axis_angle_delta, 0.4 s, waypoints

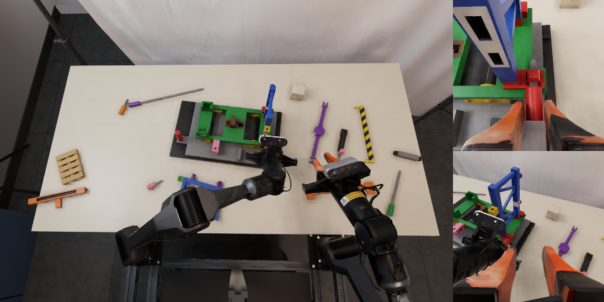R 219 -229 290, 83 24 -50, 29 -96 3, 30. L 321 -124 78, 66 -7 -74, -12 -99 -1, 18. Camera 2 -3 980, 33 3 -94, 2 -100 -3

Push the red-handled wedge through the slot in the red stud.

right position: 0.0 0.0 0.0; gripper: 3.0
left position: 0.3 0.0 -0.1; rotation: -0.09 0.01 -1.00 0.6; gripper: 3.0
